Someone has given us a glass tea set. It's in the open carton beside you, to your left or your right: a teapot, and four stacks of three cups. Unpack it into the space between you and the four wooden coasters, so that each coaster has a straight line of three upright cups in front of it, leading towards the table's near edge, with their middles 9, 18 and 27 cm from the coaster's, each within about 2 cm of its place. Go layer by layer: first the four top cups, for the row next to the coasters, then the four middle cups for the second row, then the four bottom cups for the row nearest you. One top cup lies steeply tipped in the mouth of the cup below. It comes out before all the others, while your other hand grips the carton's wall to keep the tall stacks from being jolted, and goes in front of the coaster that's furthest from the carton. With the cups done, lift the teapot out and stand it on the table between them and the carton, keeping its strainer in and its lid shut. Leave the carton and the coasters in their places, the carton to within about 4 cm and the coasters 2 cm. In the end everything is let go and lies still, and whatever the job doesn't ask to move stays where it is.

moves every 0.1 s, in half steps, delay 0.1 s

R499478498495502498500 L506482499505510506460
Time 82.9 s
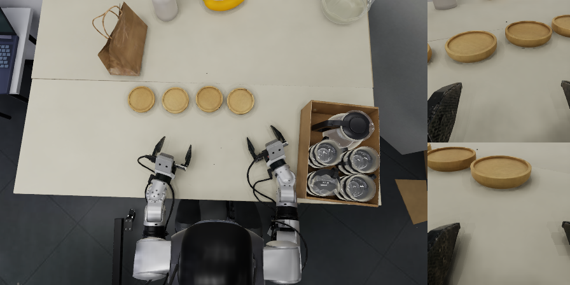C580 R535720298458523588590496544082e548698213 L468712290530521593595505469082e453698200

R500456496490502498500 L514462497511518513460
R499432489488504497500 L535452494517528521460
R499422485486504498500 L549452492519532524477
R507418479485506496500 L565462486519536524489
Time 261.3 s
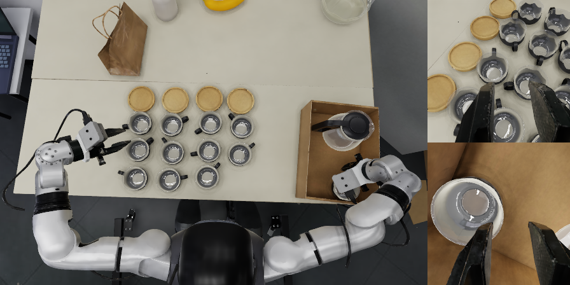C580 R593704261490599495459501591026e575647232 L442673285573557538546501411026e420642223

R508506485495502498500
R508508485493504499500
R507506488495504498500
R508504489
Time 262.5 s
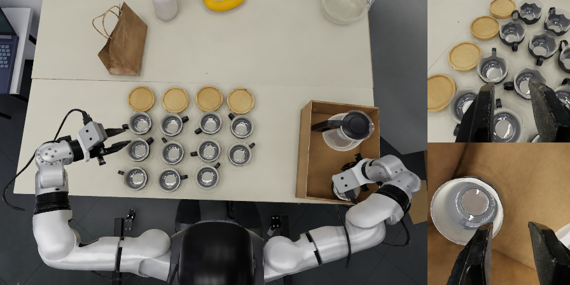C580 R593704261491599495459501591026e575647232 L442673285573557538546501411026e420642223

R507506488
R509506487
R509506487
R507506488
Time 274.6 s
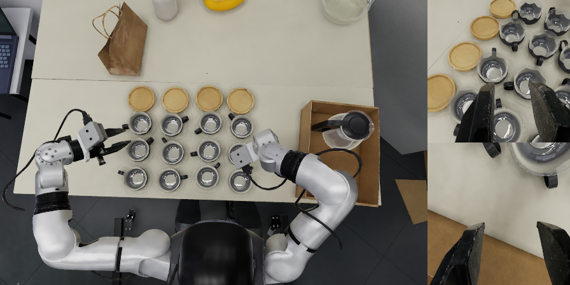C580 R535698277518598495465511593040e553629250 L442673285573557538546501411026e420642223

R578476546507520479500
R578476546507520479500
R578474546508522476500
R579476544508520476500
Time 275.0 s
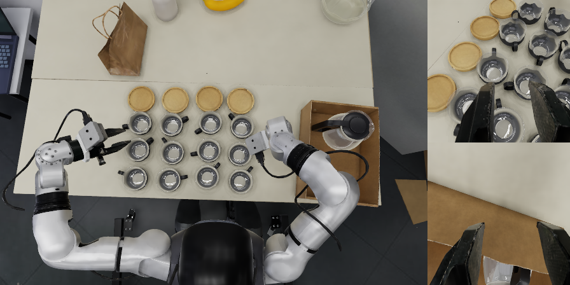C580 R547695284529596495477512597040e554629250 L442673285573557538546501411026e420642223

R580478541507520477500
R584478539508520476500
R582476540508520476500
R584474539510522475500
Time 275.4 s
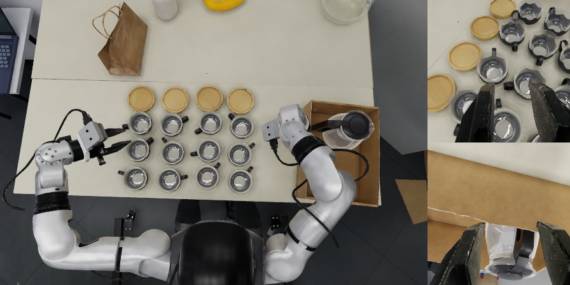C580 R561692291541591494490511599040e553631252 L442673285573557538546501411026e420642223

R580472537509520478500
R557476526507514483500
R551480522508512485500
R545484520506512484500
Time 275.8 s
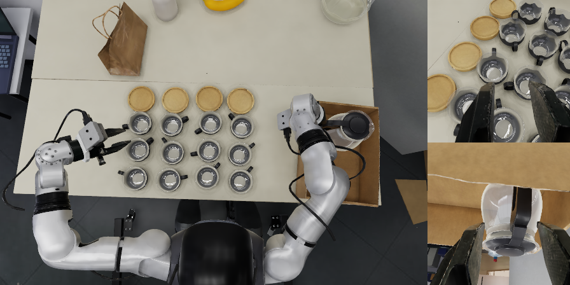C580 R572689296550586492500509600040e552635254 L442673285573557538546501411026e420642223

R547484519506512484500
R542482517506510486500
R532482511506508490500
R525488510506506490500
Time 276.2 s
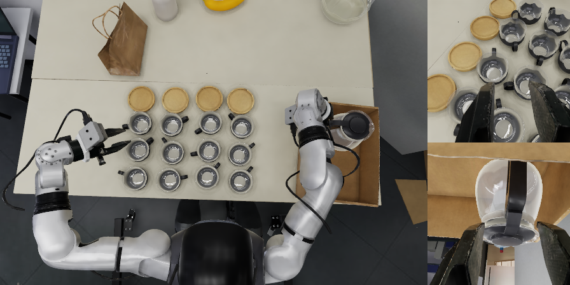C580 R578689298555583491506507600040e550639256 L442673285573557538546501411026e420642223

R524492508505508491500
R524496508504508489500
R526492507505508488500
R524492508506506490500
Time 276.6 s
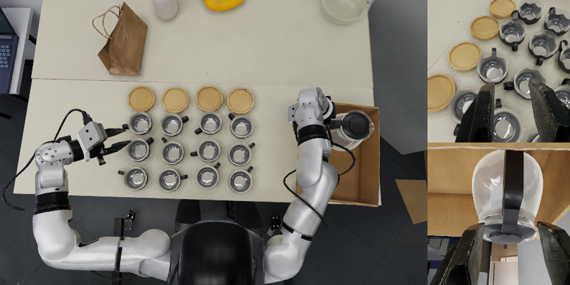C580 R580690299557581490509506599040e549642257 L442673285573557538546501411026e420642223

R523492507506506490500
R519490506505504491500
R513488505504504494500
R511486504504502494500
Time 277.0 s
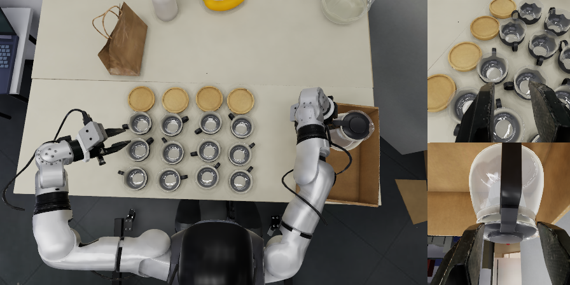C580 R582691300559580489512505599040e549644258 L442673285573557538546501411026e420642223

R508486503505502496500
R508488503
R510486502505502496500
R509484505505502496500
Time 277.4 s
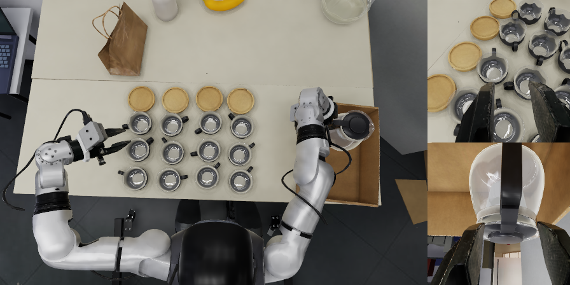C580 R582691299559580489512505599040e549644258 L442673285573557538546501411026e420642223

R509486505502502495500
R509484505504502494500
R508486503
R510486502
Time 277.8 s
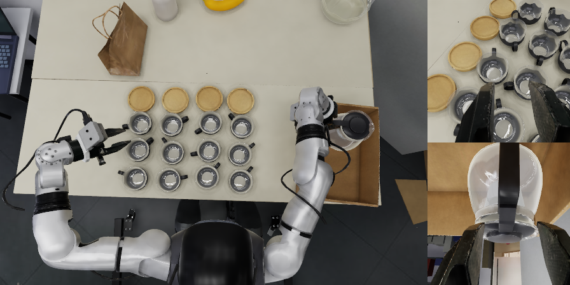C580 R582691300560580489512505599040e548645258 L442673285573557538546501411026e420642223

R510486502
R511484504
R509486505
R509484505
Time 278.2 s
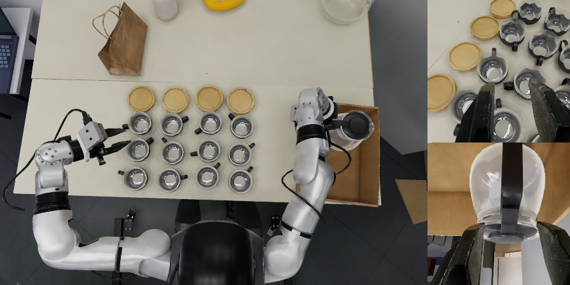C580 R582691299560580489512505599040e549644258 L442673285573557538546501411026e420642223

R509484505
R508486503
R508486503
R509486505
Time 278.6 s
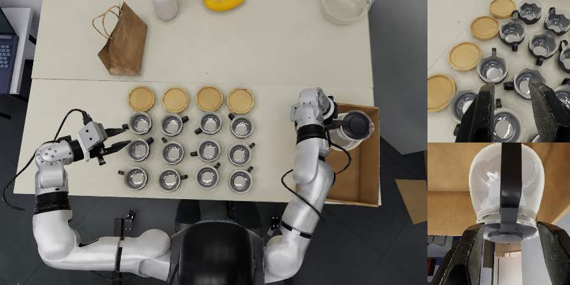C580 R582691299560579489512505599040e549644258 L442673285573557538546501411026e420642223

R509484505
R509484505
R508486503
R509486505
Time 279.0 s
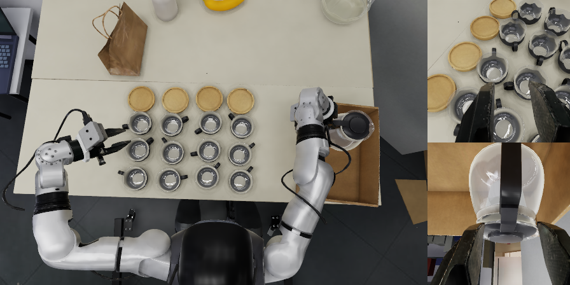C580 R582691299560579489512505599040e549644258 L442673285573557538546501411026e420642223

R509486505
R509484505
R508486503
R508488503
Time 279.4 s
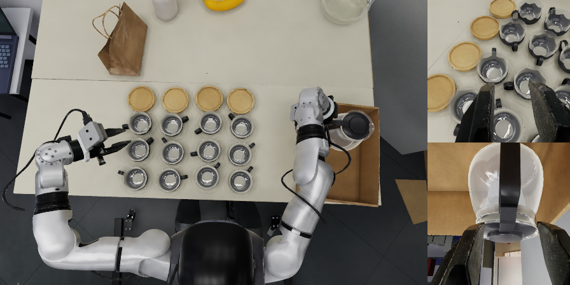C580 R582691300560579489512504599040e549645258 L442673285573557538546501411026e420642223

R510486502
R510486502
R510486502
R509484505
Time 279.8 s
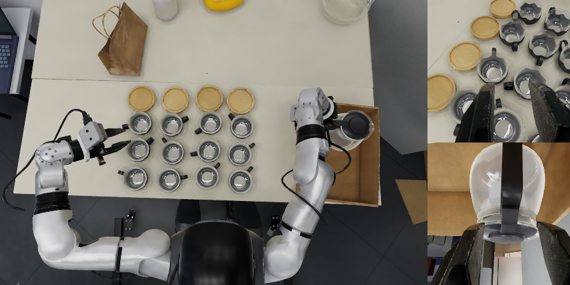C580 R582691299560579489512505599040e549645258 L442673285573557538546501411026e420642223

R509484505
R509484505
R520502504506506495500
R530522503507510492500
R530528503506508495500
R522520505507506496500
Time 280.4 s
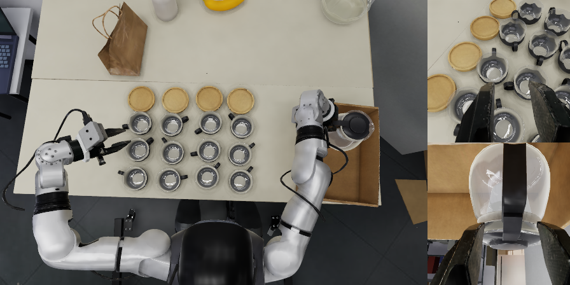C580 R585695299561578487515505599040e548649258 L442673285573557538546501411026e420642223

R517510507507502496500
R514510506507502496500
R512502507505502497500
R510498506
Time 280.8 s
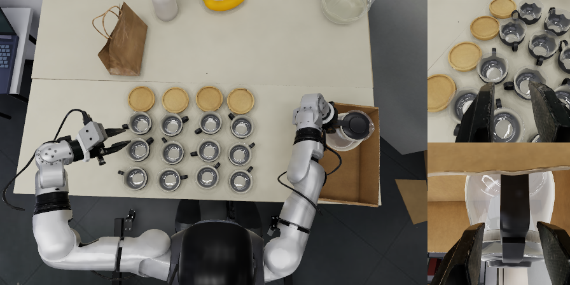C580 R587700298561578487516504599040e548654259 L442673285573557538546501411026e420642223

R508490507505500497460
R509486505505502496460
R506486504503502496474
R506486504503502496481
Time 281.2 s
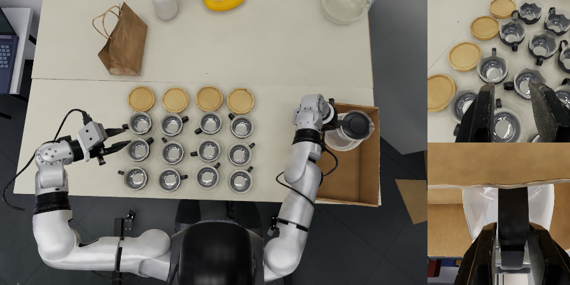C580 R587701299560579487516503599020e547657259 L442673285573557538546501411026e420642223

R507486505505500496481
R507486505505500496481
R506468504
R505450502503498496490
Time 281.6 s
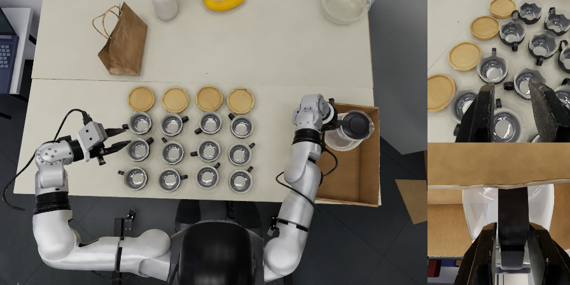C580 R587701299560579488516503599020e547656259 L442673285573557538546501411026e420642223

R506428495504494494490
R505420491503488492490
R504416480500486491490e542414462
R496424478501484493490e537430457
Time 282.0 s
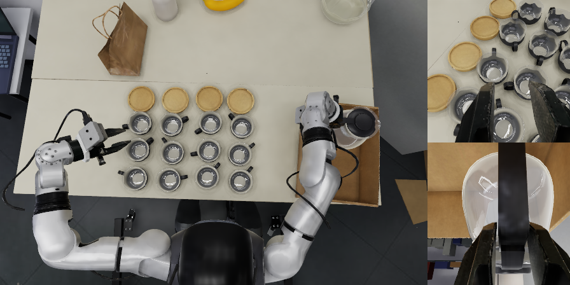C580 R586691298559580491511503599019e552642256 L442673285573557538546501411026e420642223

R489422481501482493490
R474422488504478494490
R471428485502478495490
R468434480500478496490
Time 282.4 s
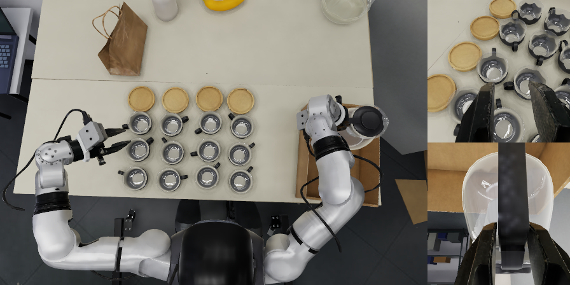C580 R583678294561579498499503600019e557631248 L442673285573557538546501411026e420642223

R455444484500476496490
R446450489500474496490
R438462492502474495490
R434468497503474496490
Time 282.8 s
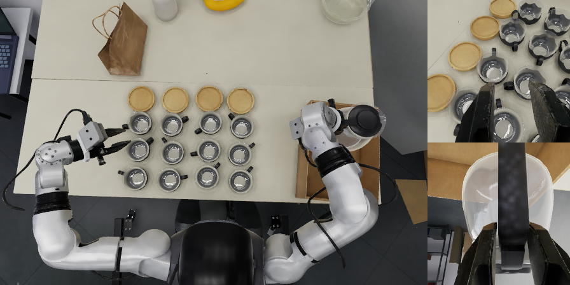C580 R575670290561579506485504599019e559624242 L442673285573557538546501411026e420642223

R427476500505476497490
R424480504506476499490
R421484503504476500490
R420486501504476500490e462472500
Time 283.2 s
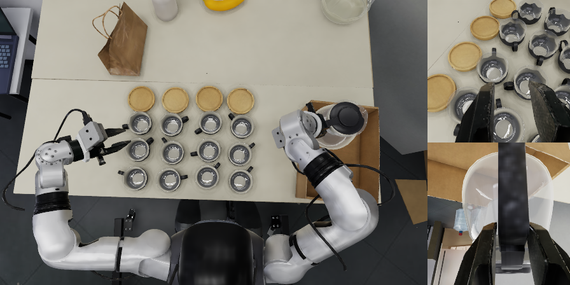C580 R562667289560579515470505595019e556620241 L442673285573557538546501411026e420642223

R418490500505476502490e458470500
R423496497505478502490
R429506492503480501490
R426506494505476502490
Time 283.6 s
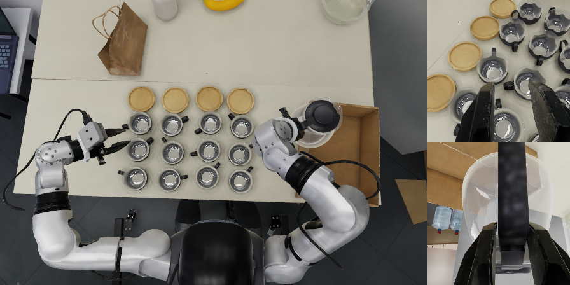C580 R549667288557579523456505590019e550616242 L442673285573557538546501411026e420642223

R428516493508470503490
R435526489506468504490e470490503
R460544486505470502490e483498506
R481556485505472502490
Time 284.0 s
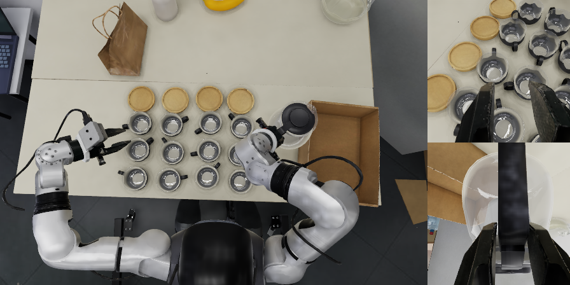C580 R536672285550580534439504579019e546616244 L442673285573557538546501411026e420642223

R506564486504478500490
R514560491504480500490
R512534501507486501490
R511526504508490498490
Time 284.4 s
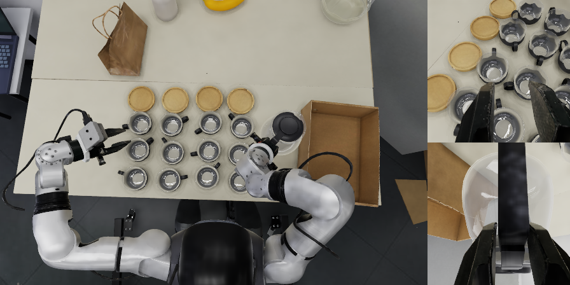C580 R536684281544581540428505570019e546619247 L442673285573557538546501411026e420642223

R510526506508494498490
R510528506506494499490
R508520507506496499490
R504510509506496499490
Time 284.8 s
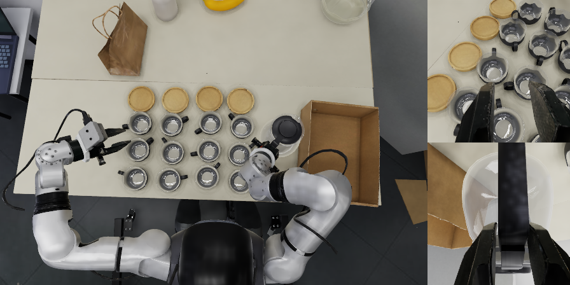C580 R537690280542581542425504566019e546622249 L442673285573557538546501411026e420642223

R504508509506498499490
R504508509506498499490
R504510507506498499490
R504508507506498499490
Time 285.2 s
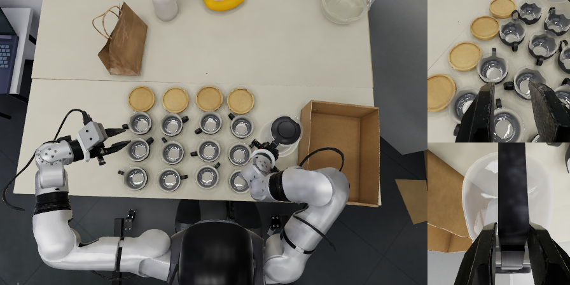C580 R537693280540581543424504564019e546624251 L442673285573557538546501411026e420642223

R504508509506498499490
R504504509505500497490
R504500509
R504496509506502499490
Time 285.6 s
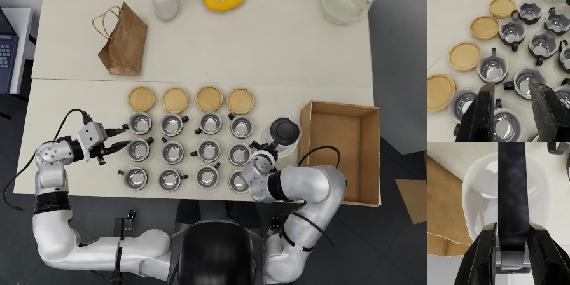C580 R537696280540581544423504563019e546626252 L442673285573557538546501411026e420642223

R504494509506502499490
R503492510506502499490
R504492509
R504492507
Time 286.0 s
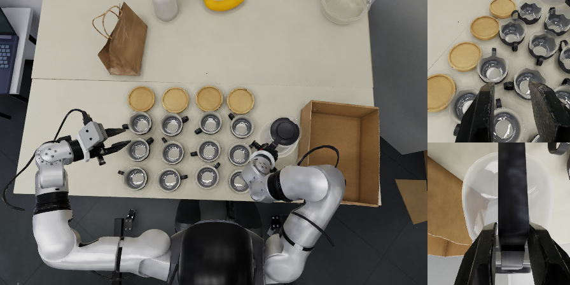C580 R538696280540580544423504563019e546626252 L442673285573557538546501411026e420642223

R502492508
R504492507
R502494508
R502494508
R502494508
R502492508
R502494508
R502492508
R502492508
R502492508
R502492508
R502492508
R502494508
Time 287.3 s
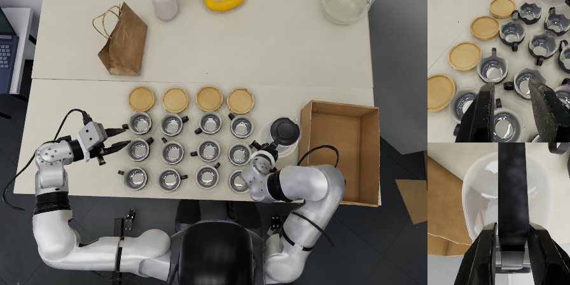C580 R538696280540580544423504564019e546626252 L442673285573557538546501411026e420642223

R501496506
R502496504
R502498504
R502498504
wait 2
R502508504
R502516504
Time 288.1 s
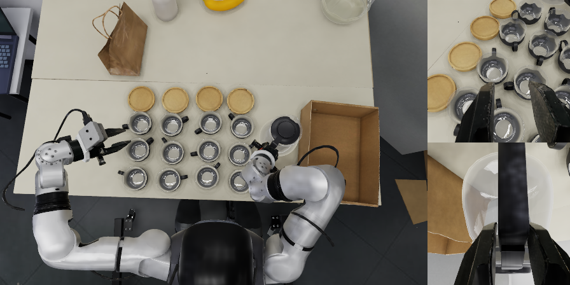C580 R538695281540580545423503564019e545626253 L442673285573557538546501411026e420642223

R501522502
R501522502502498499490
R501518502
R501516502
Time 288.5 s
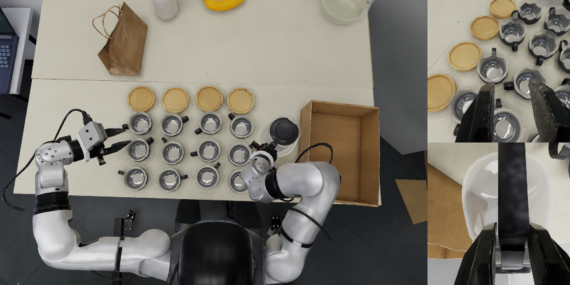C580 R538699281540580546423503563019e545629255 L442673285573557538546501411026e420642223

R503512501
R501508502
R501506502
R501506502
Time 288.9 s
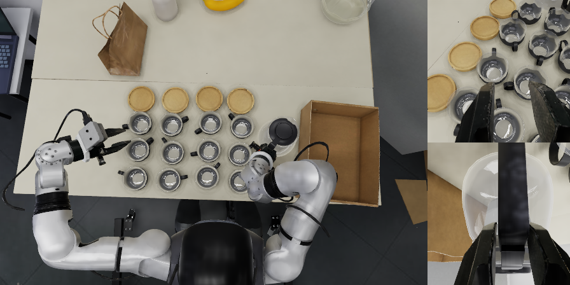C580 R538701281540579546422502563019e544631256 L442673285573557538546501411026e420642223

R503504501
hold
R502502499500500500523
R502502499500502500523
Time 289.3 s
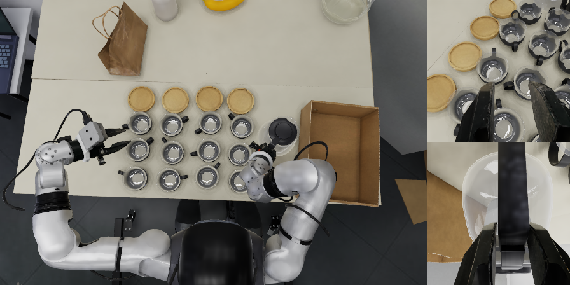C580 R538701281540579547422502563021e544632256 L442673285573557538546501411026e420642223

R501502497497500499518
R500504496
R499506494
R501506493
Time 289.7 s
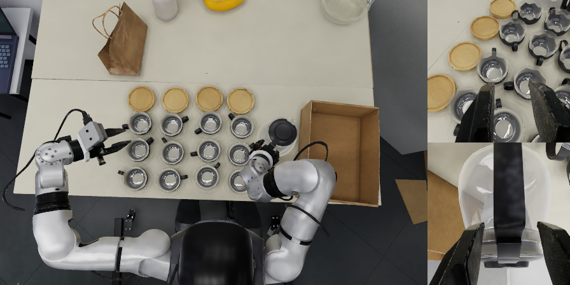C580 R538701282540578548422501563040e544632256 L442673285573557538546501411026e420642223

R501506493
R499492489
R496478487
R492460479
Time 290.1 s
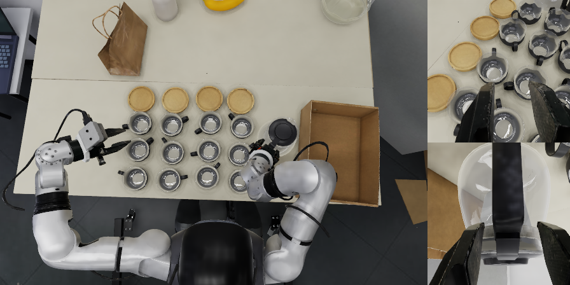C580 R538699283540578548423501563040e544630255 L442673285573557538546501411026e420642223

R489452472494500501500
R487446469494500501500
R484448468491500500500
R486458471490498498500
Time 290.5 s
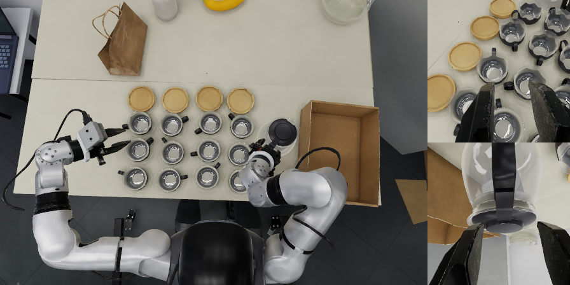C580 R536688280540577549423499564040e545622250 L442673285573557538546501411026e420642223

R490468476490498498500
R495488480491498500500
R497500486491500500500
R499508489493500499500
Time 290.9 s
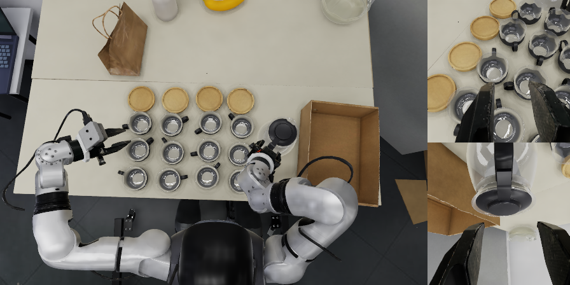C580 R534681278540578549423500564040e546617245 L442673285573557538546501411026e420642223

R498508492493500499500
R499506494
R500506496
R500506496
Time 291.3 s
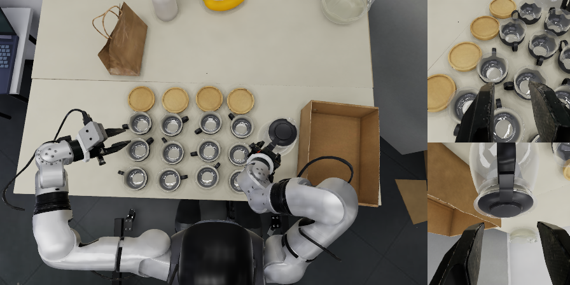C580 R534681277541578547423501564040e546617244 L442673285573557538546501411026e420642223

R500506496
R500506496
R500506496
R500506496
R500506496
R500506496
R502506495
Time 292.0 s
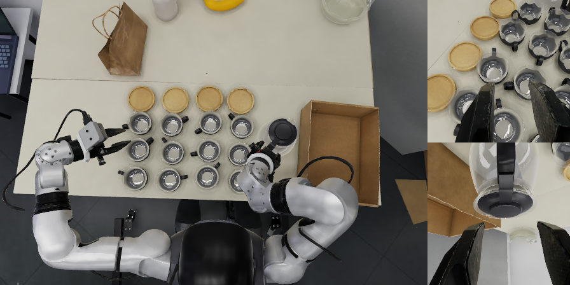C580 R534682277540578547423502564040e546617244 L442673285573557538546501411026e420642223

R500506496
R501504497
R501504497
hold
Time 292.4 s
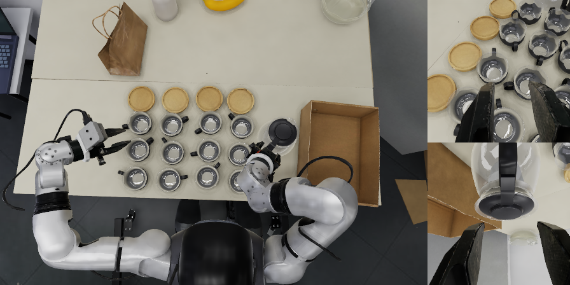C580 R534682277541579546423502564040e546617245 L442673285573557538546501411026e420642223

hold
hold
hold
hold
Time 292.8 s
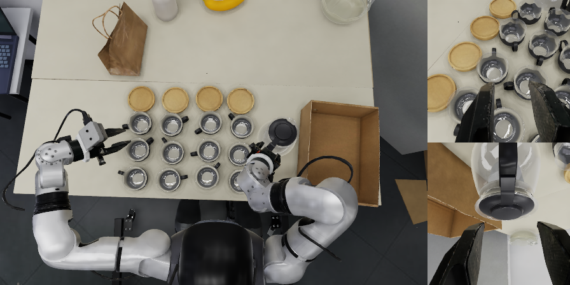C580 R534682277541579546423502564040e546617245 L442673285573557538546501411026e420642223

hold
hold
hold
hold
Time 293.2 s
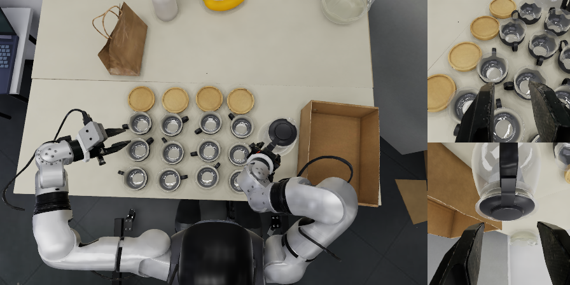C580 R534682277541579546423503564040e546617245 L442673285573557538546501411026e420642223

hold
hold
hold
hold
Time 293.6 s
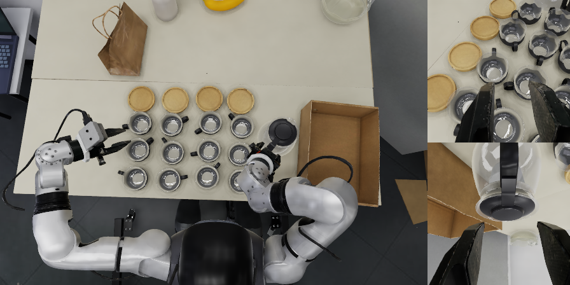C580 R534682277541579546423503564040e546617245 L442673285573557538546501411026e420642223

done
